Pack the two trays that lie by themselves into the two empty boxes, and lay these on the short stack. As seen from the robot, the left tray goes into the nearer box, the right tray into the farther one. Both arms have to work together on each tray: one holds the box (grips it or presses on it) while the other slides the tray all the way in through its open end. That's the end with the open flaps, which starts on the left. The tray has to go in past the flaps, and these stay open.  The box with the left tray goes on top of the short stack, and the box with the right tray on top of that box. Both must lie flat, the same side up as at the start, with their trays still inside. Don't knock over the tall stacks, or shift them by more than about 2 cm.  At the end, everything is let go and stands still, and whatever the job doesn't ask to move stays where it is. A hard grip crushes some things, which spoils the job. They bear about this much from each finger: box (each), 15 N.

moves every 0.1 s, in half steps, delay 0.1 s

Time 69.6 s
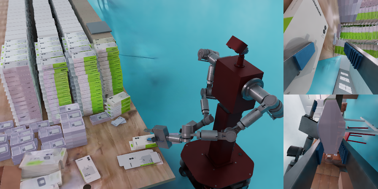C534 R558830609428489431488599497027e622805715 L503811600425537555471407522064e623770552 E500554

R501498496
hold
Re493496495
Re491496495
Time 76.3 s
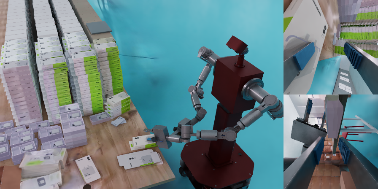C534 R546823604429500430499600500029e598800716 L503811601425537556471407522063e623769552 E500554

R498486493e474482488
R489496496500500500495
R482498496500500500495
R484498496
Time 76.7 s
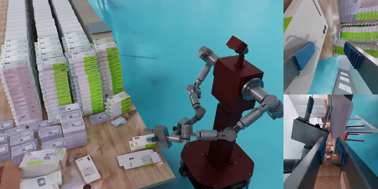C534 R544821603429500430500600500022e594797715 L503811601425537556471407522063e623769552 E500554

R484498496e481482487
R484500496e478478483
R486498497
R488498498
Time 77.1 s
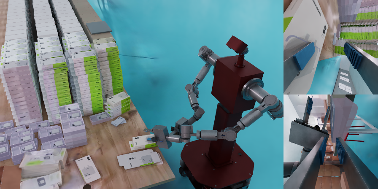C534 R541821602429500430500600500021e591794713 L503811601425537556471407522063e623769552 E500554

R488500498
R488500498
R491498496e488484487
R493498497e486482486
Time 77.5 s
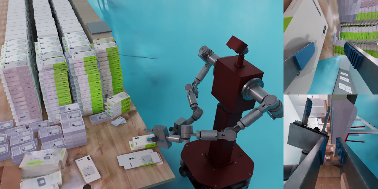C534 R539821601429500430500600500021e590793712 L503811601425537556471407522063e623769552 E500554

R492498499
R494498498
R494498498
R494500498
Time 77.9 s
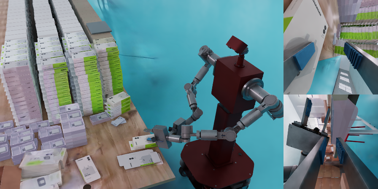C534 R537821601429500430500600500021e588791710 L503811601425537556471407522063e623769552 E500554

R492500499
R492500499e492486488
R494498498e492484486
R494498498
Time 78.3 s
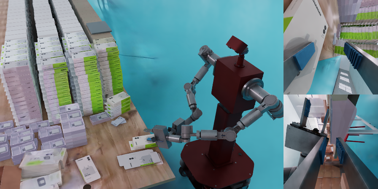C534 R536821600429501430500600500021e587790709 L503811601425537556471407522063e623769552 E500554

R493500497
R493500497
hold
hold
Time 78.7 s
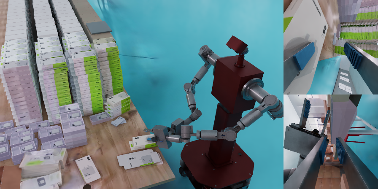C534 R534821600429500430500600500021e586789708 L503811601425537556471407522063e623769552 E500554

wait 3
R489498496
R477498493
R475498493
R477500493
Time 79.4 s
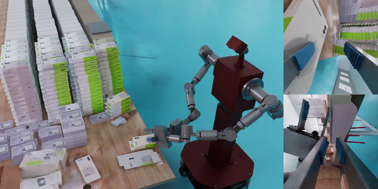C534 R531821599429501430500600500021e586788707 L503811601425537556471407522063e623769552 E500554

R487500495
R487498495
R482498496
R482498496
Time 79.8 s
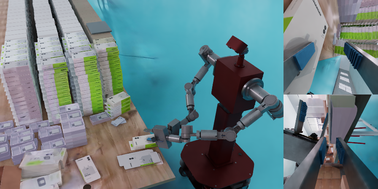C534 R527821598429501430500600500021e587787705 L503811601425537556471407522063e623769552 E500554

R485498494
R487498495
R488498498
R492500499
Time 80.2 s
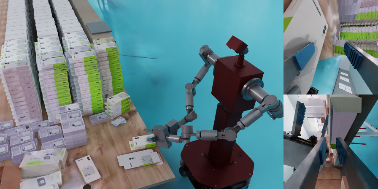C534 R524821597429501430500600500021e588786703 L503811601425537556471407522063e623769552 E500554

R493500497e512498490
R493498497
R493498497
R490500498e512494485
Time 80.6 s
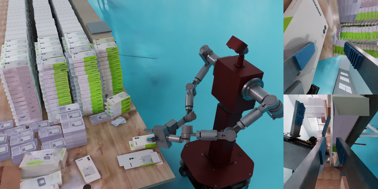C534 R522821597429500430500600501021e589785702 L503811601425537556471407522063e623769552 E500554

R493500497
R494498498
hold
R496500499e511496487
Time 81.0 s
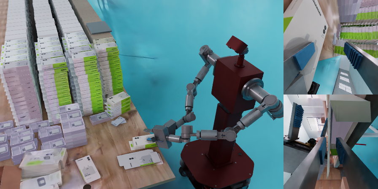C534 R520821596429501430500600501021e590785700 L503811601425537556471407522063e623769552 E500554

R493500497e515494482
R494498498
R494498498
R493498497e522496481
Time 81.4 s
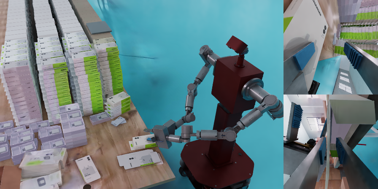C534 R519821596429501430500600501021e591785699 L503811600425537555471407522063e623769552 E500554

R496498499e519496484
R499500497e514494486
R496500500e511490483
hold
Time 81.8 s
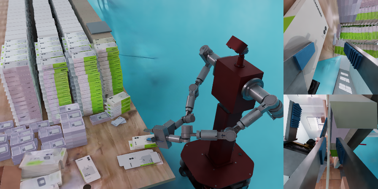C534 R519821595429501429500600500021e594784697 L502811600425537555471407522063e623769552 E500554

Re505494491
R502498501500502500491e500494496
R504496501500502500491e489492502
R501496503500500500490
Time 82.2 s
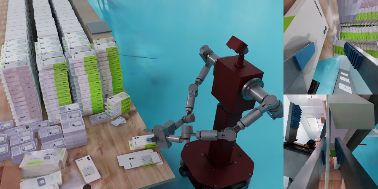C534 R519821595428501430501600500014e593784697 L502811600425537555471407522063e623769552 E500554

R500498500500500500492
Re507498494
hold
hold
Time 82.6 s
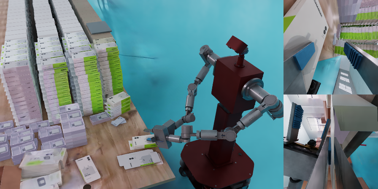C534 R518821596428501430500600501002e592783697 L502811600425537555471407522063e623769552 E500554

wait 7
L502490501
L503478499
L501482496
L502482490
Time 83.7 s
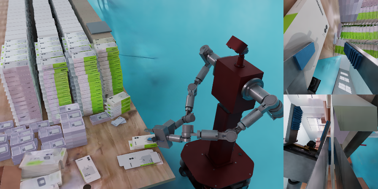C534 R518821596428501430500600501001e592783697 L504811600426538556469408522063e623769550 E500554

R500496500499500502500 L501476485
R500496500 L502476484
R500496500 L502476484
R500496500499500502500 L501476485
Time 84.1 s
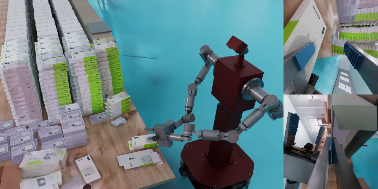C534 R518820596428500431500600500001e592783697 L504807598426538556469408522063e624767546 E500554

R502494501499500504500e509498493 L500476483
R500490500 L501478481
R500488500499500504500 L503478482
R500488500 L503478480
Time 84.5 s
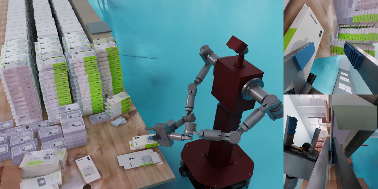C534 R519820595429499430499600500001e592783697 L504802594426538555470407523063e625765543 E500554

R500490500500500504500 L503478480
R500490500 L501478481
R498486499499500504500 L501478481
R498482499e490496505 L503476482
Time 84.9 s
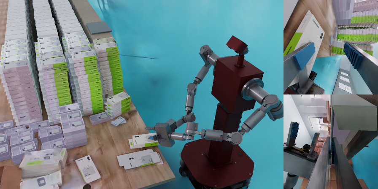C534 R519818596428497430496600499001e590783698 L505798590426538555470408523063e626763539 E500554

R499480502500500504500 L503476482
R503480499498500506500 L501478481
R497482503 L501478479
R500482500499500504500 L503476482
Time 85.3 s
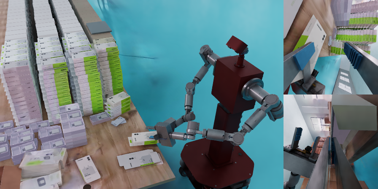C534 R519814596428494430493600499001e587782699 L506793586426538555469408523063e627761536 E500554

R497476501 L502476484
R500472500 L502478484e503498497
R497470501499500502500 L502478484e503498497
R497472501 L502478484
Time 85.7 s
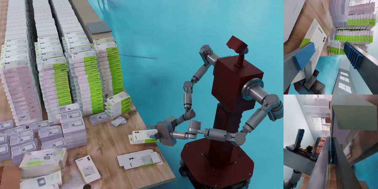C534 R519809595429493430491600498001e583781702 L507789582426538555470407523063e628759534 E500554

R497472501 L502478484
R497474501499500502500e490502515 L501480485
R497488501e500508511 L499488491
L499494497
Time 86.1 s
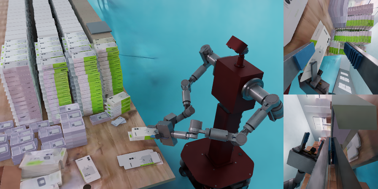C534 R518803596429491430490599498001e579779704 L507785579426538555470408523063e629758532 E500554

hold
hold
hold
hold
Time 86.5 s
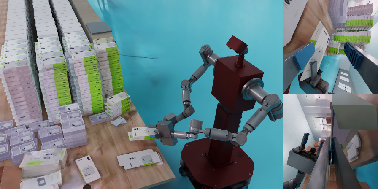C534 R518803596429491430490600497001e580780705 L507785579426538555470407523063e629758532 E500554

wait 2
R497496503e497500501
R486490510497500503500e493500508
R471482519494500504500e489500513
R458474531492500505500e483500523
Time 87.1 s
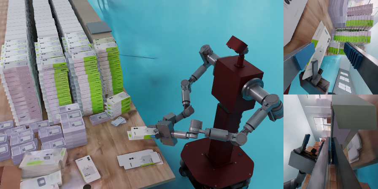C534 R516802597429489430489599496001e579780706 L507785579426538555470407523063e629758532 E500554

R448466542488500508500e479500528
R440460552488500510500e476498536
R435454559486498510500e471498543
R434450567485496511500e471496549
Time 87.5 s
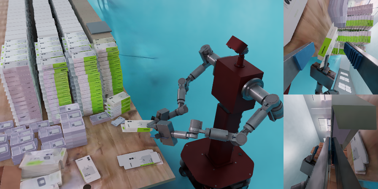C534 R505795607430479431484598487001e574780713 L507785579426538555470407523063e629758532 E500554

R437446572486494514500e469496555
R439444578489490513500e469494561
R446446582491488512500e470492568
R451448586493488512500e474490569
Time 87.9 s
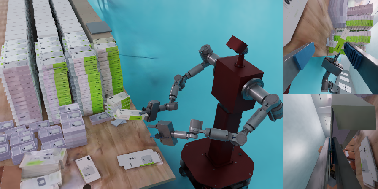C534 R492783622437466430477594475001e568779725 L507785579426538555470407523063e629758532 E500554

R457452586496486511500e476486570
R465458587501484509500e479484573
R470464587504484508500e485482575
R473474588507484505500e488482572
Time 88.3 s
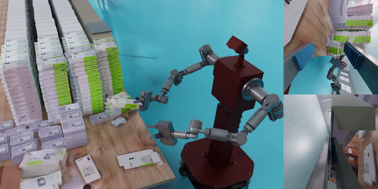C534 R483774641448461424474592470001e563776741 L507785579426538555470407523063e629758532 E500554

R481480585510484502500e492480574
R484488584513486500500e497480571
R489498581516488497500e500480568
R491504580517490496500e505478568
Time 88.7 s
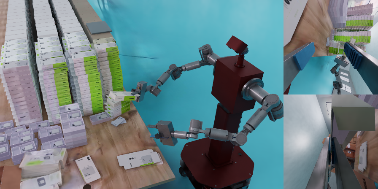C534 R480770659458467415478594474001e562772756 L507785579426538555470407523063e629758532 E500554

R490508579517492494500e507478560
R492512572518494492500e509480557
R494514568516496491500e511482551
R494516562514498490500e510484542
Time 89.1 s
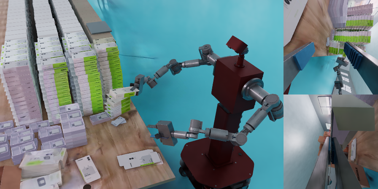C534 R478773675462480410486598484001e563768769 L507785579426538555470407523063e629758532 E500554

R496514552514500492500e510486536
R497512544511500493500e508488529
R497508531508500496500e506490519
R498504516e503494510
